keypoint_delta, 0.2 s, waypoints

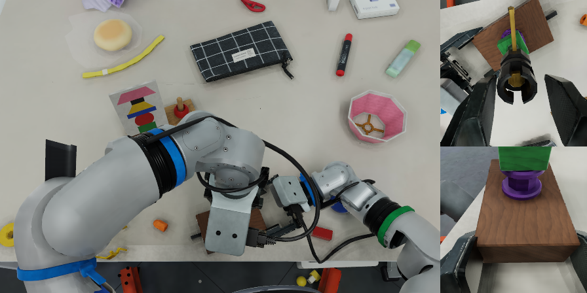R 62 652 169, -87 38 -31, -33 0 94, 70. L 17 519 156, -1 100 1, -98 -1 18, 41. Camera 671, 0 90 44, 100 0 0

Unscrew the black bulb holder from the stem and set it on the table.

R500501500496499512504497488 L502499496512500533491500470
